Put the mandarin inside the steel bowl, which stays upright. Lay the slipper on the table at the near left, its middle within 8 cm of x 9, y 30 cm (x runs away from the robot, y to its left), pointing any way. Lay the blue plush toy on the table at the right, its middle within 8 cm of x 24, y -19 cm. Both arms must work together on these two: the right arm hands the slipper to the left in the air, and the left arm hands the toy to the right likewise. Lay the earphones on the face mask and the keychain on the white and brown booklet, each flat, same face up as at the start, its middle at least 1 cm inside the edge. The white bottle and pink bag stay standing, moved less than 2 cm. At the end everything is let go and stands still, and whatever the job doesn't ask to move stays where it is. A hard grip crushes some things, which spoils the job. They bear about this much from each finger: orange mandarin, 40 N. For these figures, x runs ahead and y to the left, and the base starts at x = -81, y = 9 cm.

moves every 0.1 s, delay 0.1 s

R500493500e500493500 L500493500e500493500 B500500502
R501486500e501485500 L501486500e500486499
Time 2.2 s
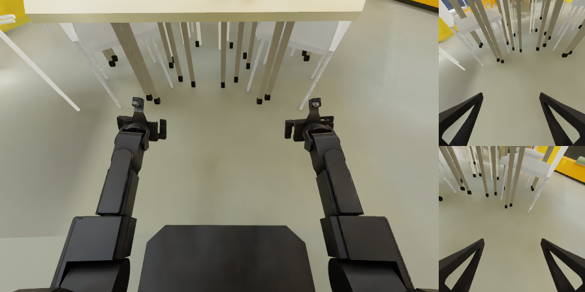C560 R571629356509551586599484499099e576608238 L432628356490552585599517502099e427608238

R501479500e501479500 L501479500e500479499
R500473500e501473500 L501473499e500473499
R501469500e501469500 L501469499e500469499
R500465500e501465500 L501465500e500465500
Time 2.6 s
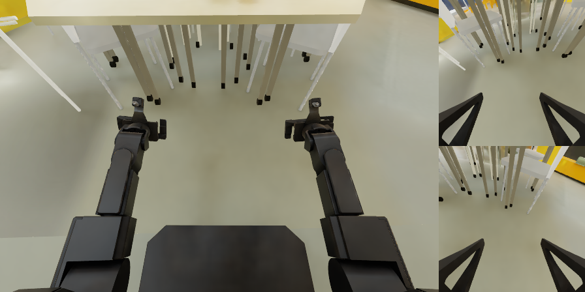C560 R574628351509551585599484499099e579607233 L435627351489552585599517502099e431606233

R500461500e500461500 L501461500e500461500
R499457501e499458500 L501457501e500457499
R500456501e499453500 L501456501e501454499
R501456502e499449500 L500456502e501450499
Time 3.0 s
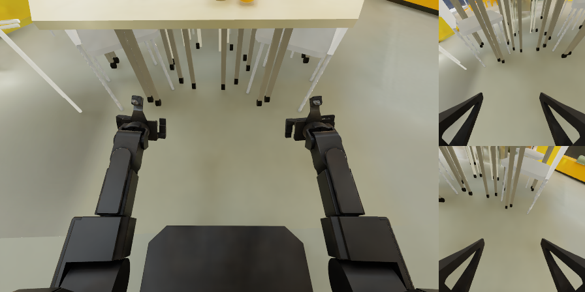C560 R577623347509552585599485499099e583604229 L439622346489553584599516503099e434604229

R502456502e499446500 L500455502e502446499
R501456503e498442500 L501454502e503442499
R500455503e497438500 L501454502e504439499
R499454503e495435500 L501455502e506435498
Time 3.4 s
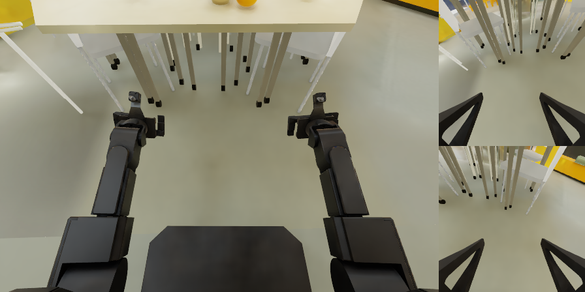C559 R577620351509553585599485498099e583605234 L438619351489554584599516503099e432604234

R499460504e494438499 L501462503e507439498
R499467504e493442499 L501469503e508442497
R499467503e492438499 L501468501e508438496
R499471502e492441498 L501471501e508441496
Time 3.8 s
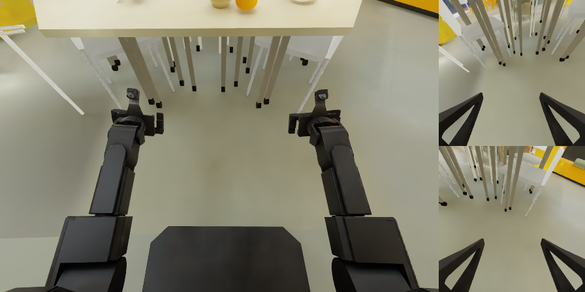C559 R575617351510551585599485497099e580604233 L435616352490552585599517502099e428603235

R499466503e492437498 L501468501e508437496
R499469502e492440498 L501471501e508440496
R499465503e492436498 L501466501e508436496
R499468502e492439498 L501470501e508439496
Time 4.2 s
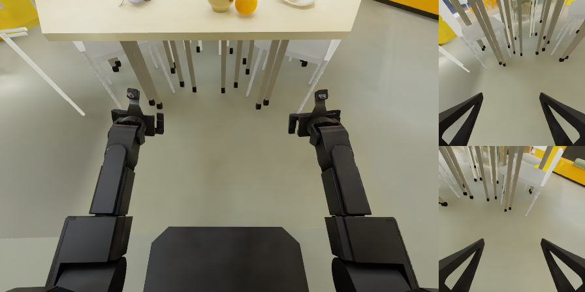C560 R579620351510552585599485498099e585606233 L440619352490553584599516502099e433606235

R499471503e492442498 L501472501e508442496
R499467503e492438498 L501468501e508438496
R499471502e492441498 L501472500e509441496
R499466502e492437498 L501468501e509437496
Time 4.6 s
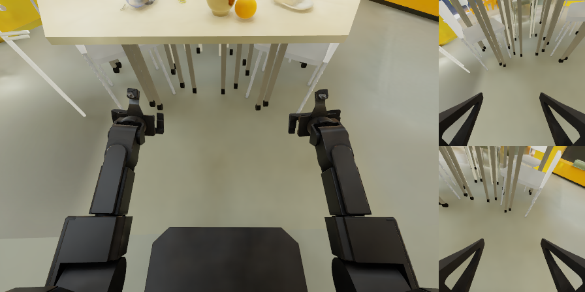C560 R576613349511552585599485496099e580600232 L437612352491553585599516500099e428599235

R499469502e492440498 L500471501e508440496
R499465503e492436498 L501466501e509436496
R499468502e492439498 L500470501e508439496
R499471503e492442498 L501472501e509442496
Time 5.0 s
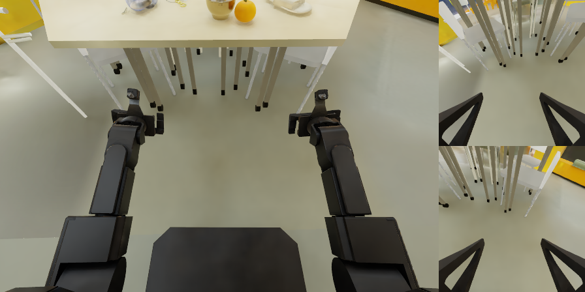C560 R573620352509552585599485499099e581606235 L434619350488553584599516503099e429606234

R499467503e492438498 L501468501e509438496
R499471502e492441498 L500472500e508441496
R499466502e492437498 L500468501e508437496
R499469502e493440498 L501471501e509440496
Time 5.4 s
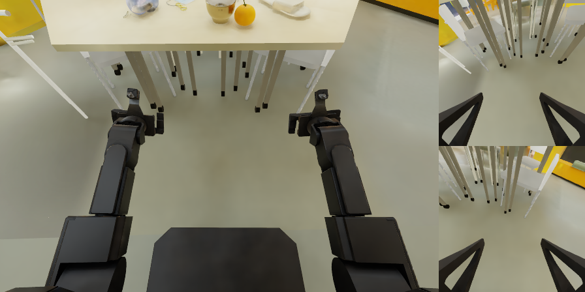C560 R574618354509552585599485499099e581604237 L435617353489553584599516503099e429604236

R499465503e492436498 L501467501e509436496
R499468502e492439498 L500470501e508439496
R499471503e492442498 L501472501e509442496
R499467503e492438498 L501468501e509438496
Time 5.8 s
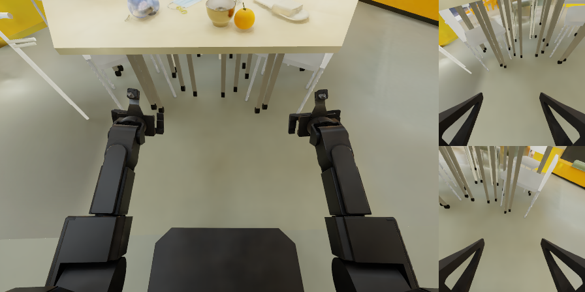C560 R573618353509551585599485498099e580604235 L434617352489552584599516503099e428604236

R499471502e492441498 L500472501e508441496
R499466502e492437498 L500468501e508437496
R499470502e492440498 L501471501e509440496
R499465503e492436498 L501467501e509436496
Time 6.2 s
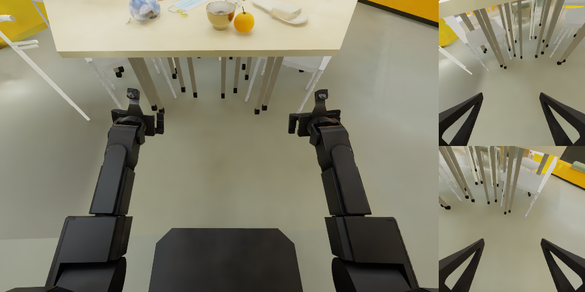C559 R576616350510552585599485498099e581602233 L437615351490553584599516502099e429602234

R499468502e492439498 L500470501e508439496
R499471503e492442498 L501472501e509442496
R499467502e492438498 L501468501e509438496
R500471502e492441498 L500472500e508441496
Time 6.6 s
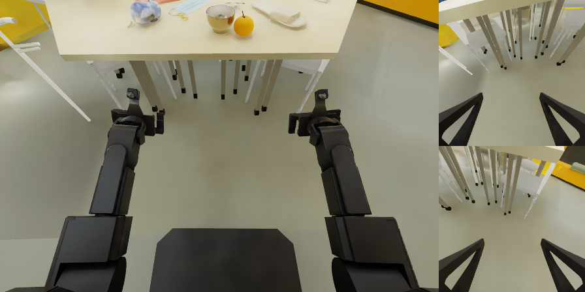C560 R574618352510551585599485498099e580605234 L435617352489553584599516502099e428604235

R499467502e492437498 L500468501e508437496
R500470502e492440498 L501471501e508440496
R499466502e492436498 L501467501e509436496
R499469502e492439498 L501470501e509439496
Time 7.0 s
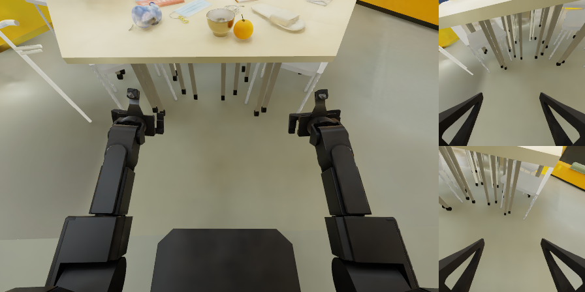C559 R572618350510552585599485497099e578604233 L433617351490553584599516502099e426604235

R499472502e492442498 L501472501e509442496
R499468502e492438498 L501468501e508438496
R499471502e492441498 L500472501e508441496
R500467502e493437498 L501468501e509437496
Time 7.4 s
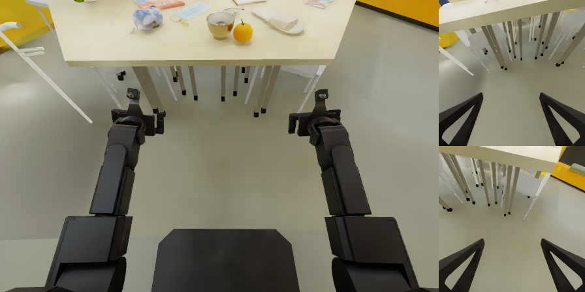C559 R573619350510551585599485497099e579606232 L435618351490553584599516501099e427605234

R500470502e493440498 L501471501e509440496
R499466502e492436498 L501467501e509436496
R499469502e492439498 L500470501e508439496
R499471503e492442498 L501472501e509442496
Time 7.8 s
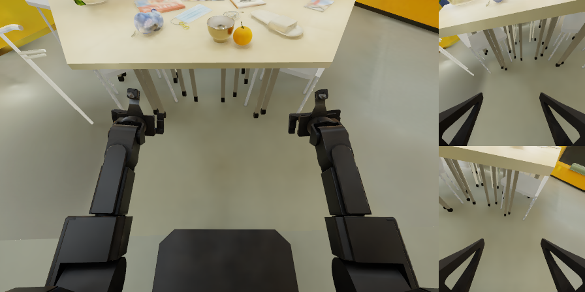C560 R573616353508552585599485500099e581603236 L434615351488553584599516504099e429602234

R499468502e492438498 L501468501e509438496
R499471502e492441498 L500472501e508441496
R499467502e492437498 L500468501e509437496
R499470502e492440498 L500471501e509440496
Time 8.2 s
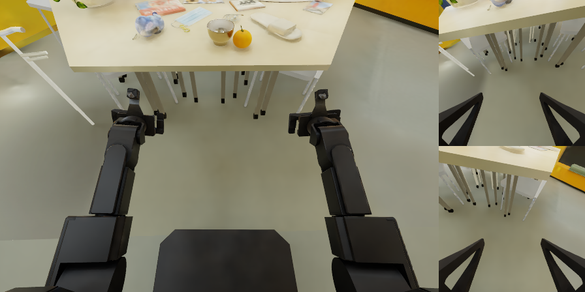C560 R573618352509552585599485499099e580605234 L434618350488553584599516503099e428604234

R499466502e492436498 L500467501e509436496
R499469502e492439498 L500470501e509439496
R499471503e492442498 L500472501e509442496
R499468502e492438498 L500468501e508438496
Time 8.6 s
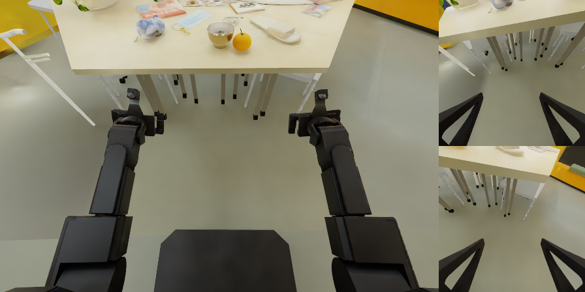C559 R575615348510552585599485498099e580602230 L436615348490553584599516502099e428601232

R500471502e492441498 L500472500e508441496
R499467502e492437498 L501468501e509437496
R500470502e492440498 L500471501e509440496
R499466502e492436498 L500467501e509436496
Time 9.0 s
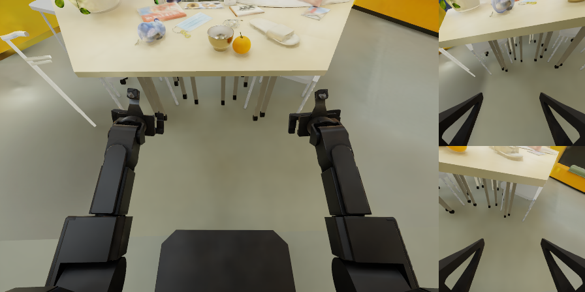C560 R577620351508552585599485499099e584606234 L438619349488553584599516504099e432606232

R500469502e492439498 L500470501e509439496
R499471503e492442498 L500472501e509442496
R499468502e492438498 L500468501e509438496
R500471502e492441498 L500472501e508441496
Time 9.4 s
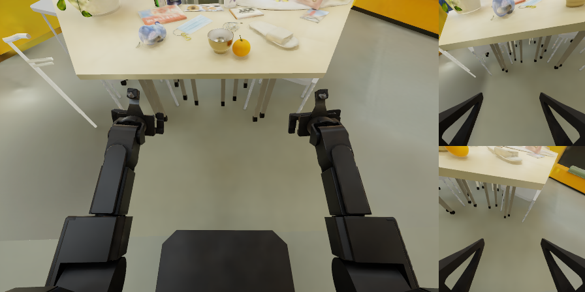C560 R572616350509551585599485499099e579603232 L433615349489553584599516503099e427602232

R499467502e492437498 L500468501e509437496
R500470502e492440498 L500471501e509440496
R499466502e492436498 L500467501e509436496
R500469502e492439498 L500469501e509439496
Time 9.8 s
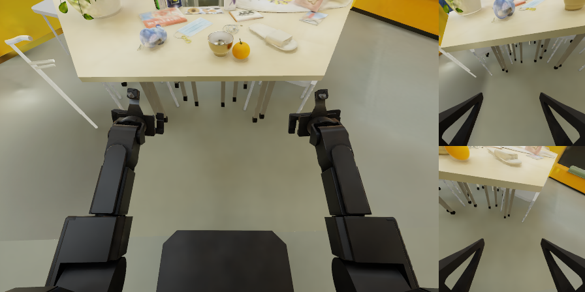C559 R576620354508552585599485500099e583607237 L437619353488553584599516504099e431606236

R499472503e492442498 L500472501e509442496
R500468502e492438498 L500468501e509438496
R500471502e492441498 L500472501e508441496
R500469502e492439498 L500470501e509439496
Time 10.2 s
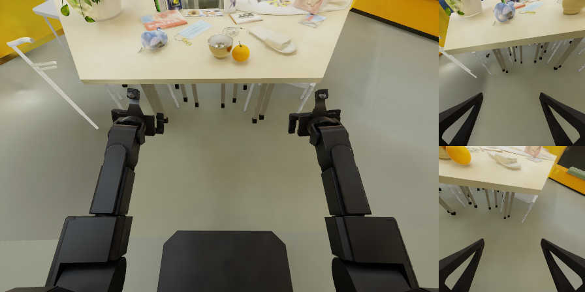C559 R574618353509552585599485498099e581604235 L435617352489553584599516503099e429604236

R500472502e492442498 L500473501e509442496
R500475502e492445498 L500475501e509445496
R500478502e492448498 L500478500e508448496
R500481501e493451498 L500482500e508451496
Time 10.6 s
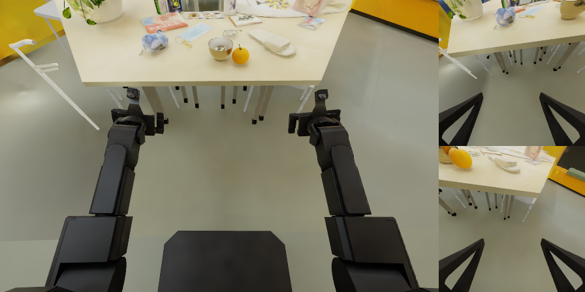C560 R574619351508551586599485499099e582604233 L435617350489551585599516503099e430604232

R501481500e494453498 L500485499e508454496
R500482500e494456498 L500485499e508457497
R500482500e494459498 L500484499e507460497
R500483500e494462498 L500483500e506462498
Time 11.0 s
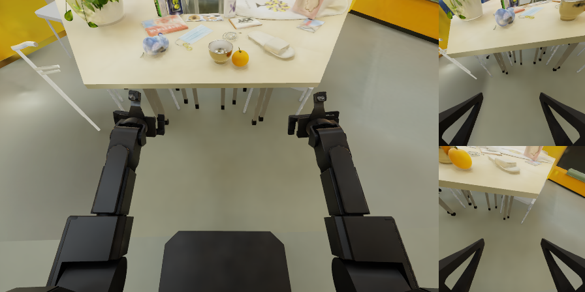C560 R576623354509551586599484499099e582606236 L437622353489552585599516502099e431606236

R499483500e494465498 L500483500e505465498
R498484499e494468498 L500483500e505468498
R498484499e495471498 L500483499e504471498
R499483500e496473499 L500483499e503473498
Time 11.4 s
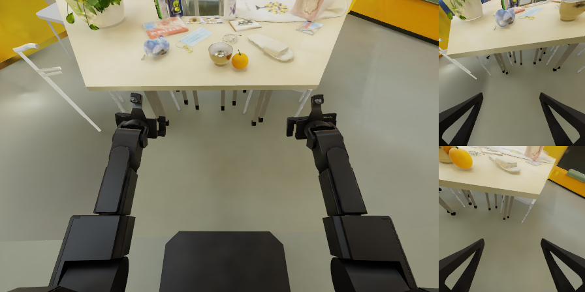C560 R573627348509551586599484500099e579608230 L434625348489551585599516503099e429607230

R501484499e498476499 L500484499e502476499
R501483499e499479499 L500485499e501479499
R501484500e499482499 L500485499e501482499
R501487500e499485499 L500487499e501485499
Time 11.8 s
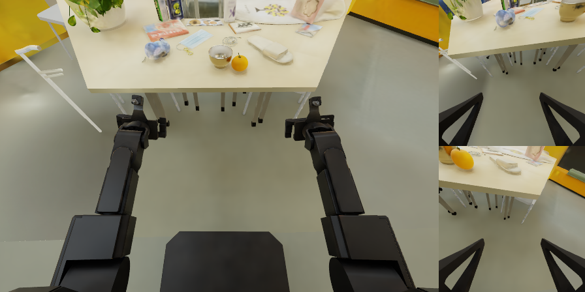C559 R578625352510551585599484498099e582604234 L440623353491552585599516501099e433604236

R501490500e499488499 L500490499e501488499
R501492499e499491499 L500493499e501491499
R501495499 L500496499
R501498500
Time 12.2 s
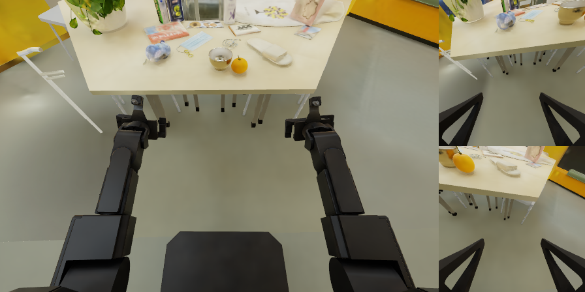C560 R573626352509551586599484500099e579605234 L435624352489552585599516503099e430605234

hold
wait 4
R501497497500499500500 L499497497
R501496494499497500500 L498496494500501500500
R502486483498490500500 L494488481499504499500
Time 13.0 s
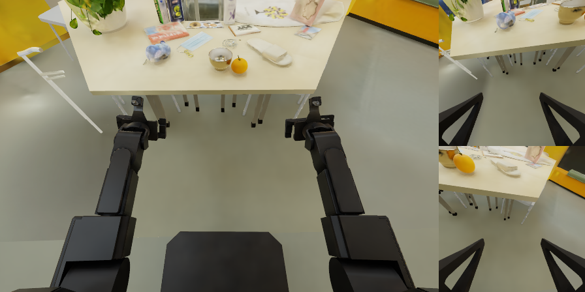C560 R572626352507552585599484502099e582605232 L435626350490553584599516502099e429605231

R503476474497484500500 L490478471499507499500
R513462463497478497500 L479465458500509500500
R512454458496473497500 L476459449499511499500
R511450455496470496500 L475454444500512500500
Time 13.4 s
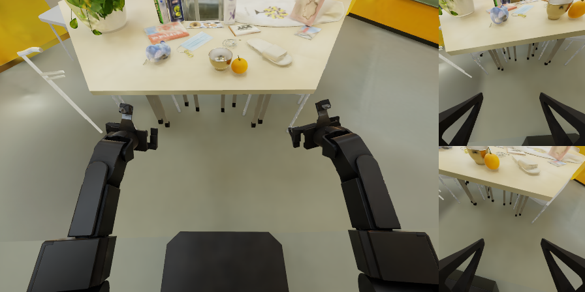C560 R571617337478559577593490535099e597598225 L431619334504558581599510488099e419601218

R510451455496469496500 L476453444500512500500
R509454455496469496500 L478454443499512500500
R508457453495469496500 L479456443499513501500
R508460453494470496500 L479458443499513501500
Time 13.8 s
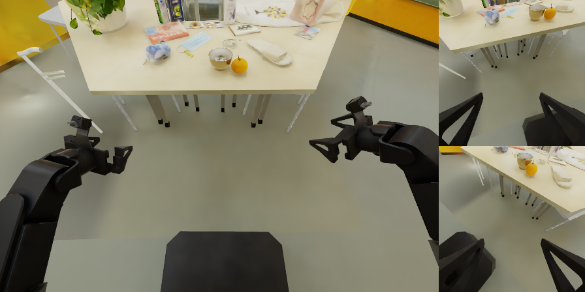C560 R572600318446564554568495574099e621580221 L422605310520560577595505471099e403586197

R507461454494470496500 L480460443498513500500
R505469461494475496500 L481461443497513500500
R503478467495480496500 L480463445497512501500
R499486478497487498500 L483469455498510501500
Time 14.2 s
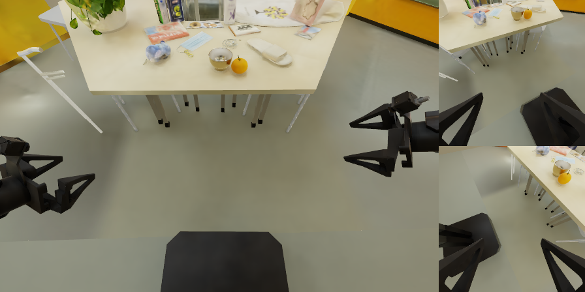C560 R574587304434568531541498591099e636561221 L416593289534562570590501455099e393567179

R499492489498493498500 L486475465498508501500
R498495494499496499500 L493483480499505500500
R498496497 L494490492
R498495498 L499495498
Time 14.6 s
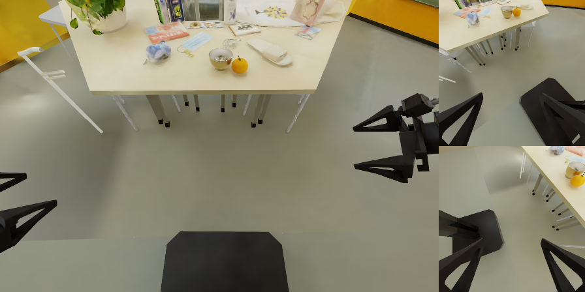C560 R574585300432569524534500594099e639555222 L411585276540565565585501447099e391552169

R498495498 L500496500
R499496499 L501496501
R500496499 L501496501
R499497499 L501497501
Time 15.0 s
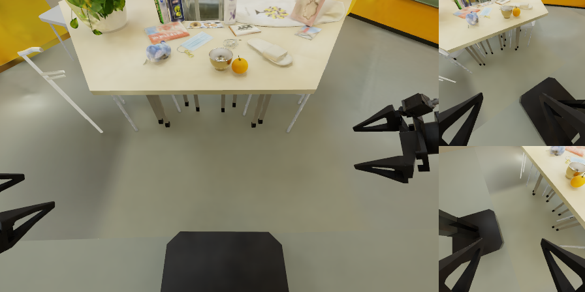C560 R574585300432570524533500594099e639554222 L411585275540565565585501447099e391552168

R499498499 L501497501
R499498499 L501498501
L501498501
hold
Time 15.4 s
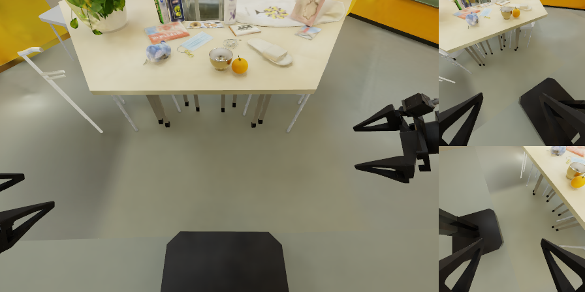C560 R574584300433570523532500595099e639554222 L411585275541564565585501447099e391552169

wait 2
B505501498
B510502497
B514503496
B518504495
B519505495
B520505495
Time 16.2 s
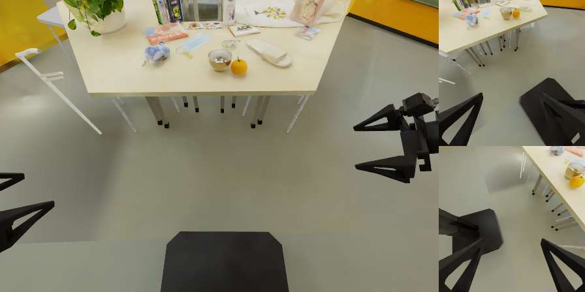C560 R576585296433570524534500594099e640554218 L413585274541564565584501446099e392552167

B520505495
B520506496
B520506496
B520506495
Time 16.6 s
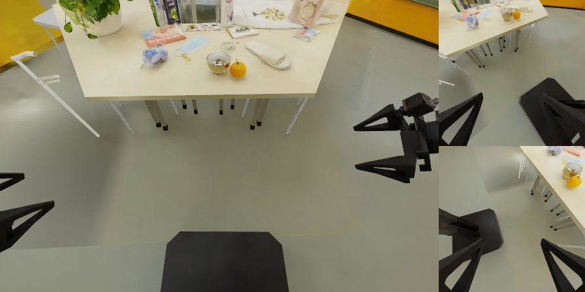C560 R574585299433570524533500594099e639554221 L411585277541564565584501446099e390552170

B520505495
B520505495
B520505495
B520505496
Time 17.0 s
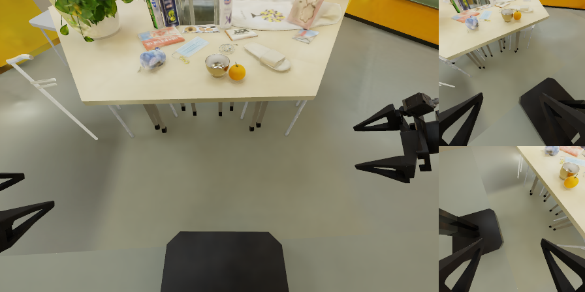C559 R574582301433570524533500595099e639552223 L411582278541564565584501446099e391550171

B520506496
B519506495
B519506495
B519506495
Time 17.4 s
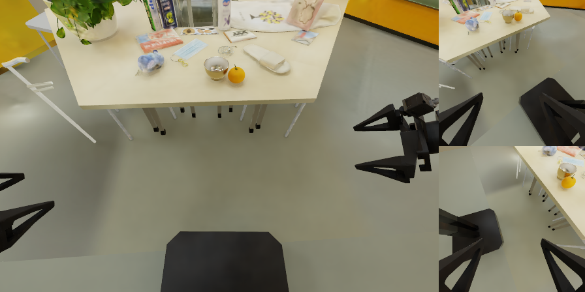C560 R575586298433570525535500594099e638555219 L411586278542564564583501445099e389553172

B520505495
B520505495
B520505496
B520505496
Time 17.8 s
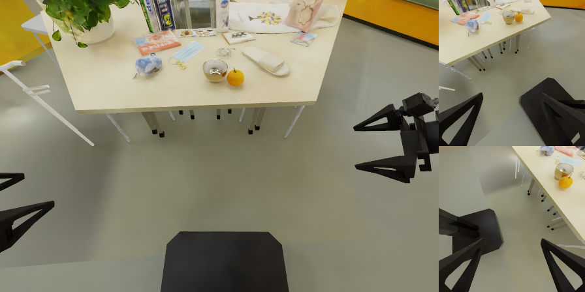C560 R574582299433570524533500594099e638551221 L411582277541564565584501446099e389549170

B520505495
B520506495
B520506495
B519506495
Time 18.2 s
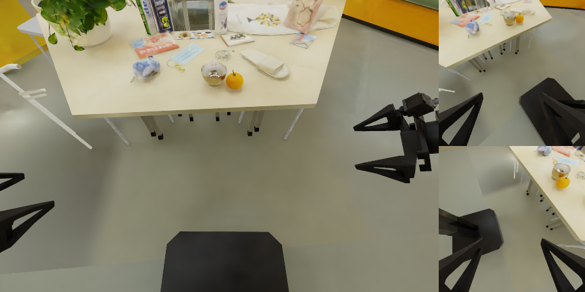C559 R574584300433570524533500594099e638554222 L411584278541564565584501446099e389551171

B519506496
B519505496
B520505495
B520505495
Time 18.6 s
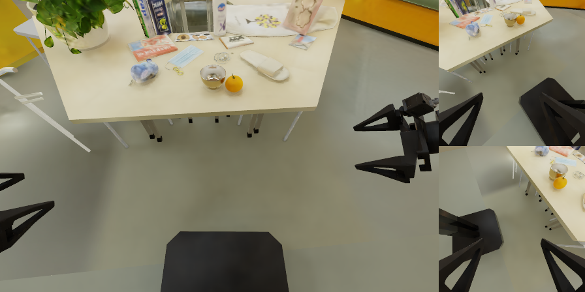C560 R578586299433570524533500594099e643555221 L415586277541564565584501446099e394553170

B520505495
B520506495
B520506496
B520506496
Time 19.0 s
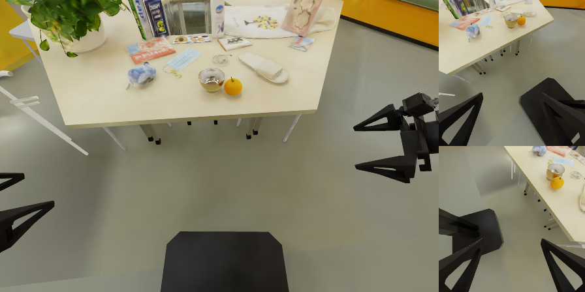C559 R575585300433570523532500595099e640554223 L411585277541564565585501447099e391552170

B520505495
B519505495
B519505495
B519505495
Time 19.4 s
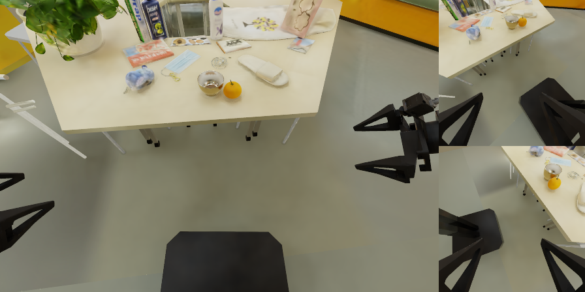C560 R573584298432570523532500595099e638553221 L410584274540564565585501447099e390551167

B519506496
B520506496
B520506495
B520506495
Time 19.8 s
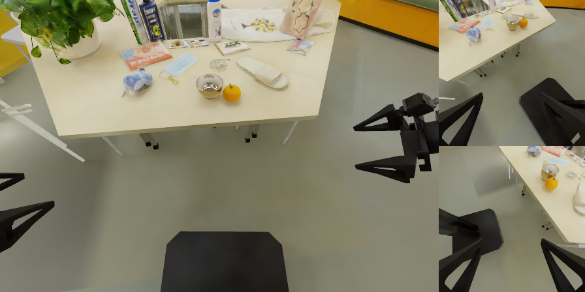C560 R578582301433570524533500594099e642551223 L414582278541564565584501446099e394549172

B520505495
B520505495
B520505496
B520505496
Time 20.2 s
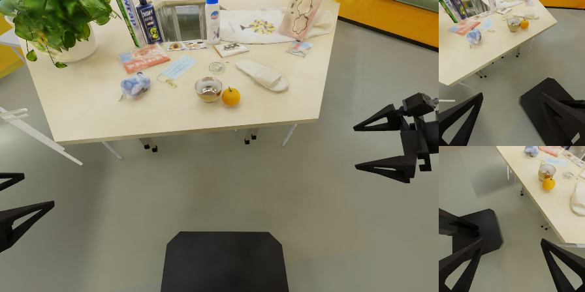C560 R573584297433570526535500594099e636553218 L410584279543564564583501444099e386551173

B520506495
B519506495
B519506495
B519506495
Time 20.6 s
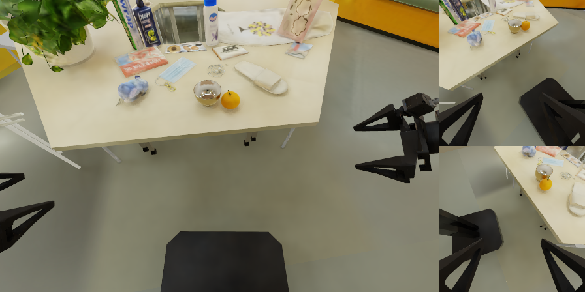C560 R573585301432570523532500595099e639554224 L410585276540564565585501447099e391552169

B519505496
B520505496
B520505496
B520505495
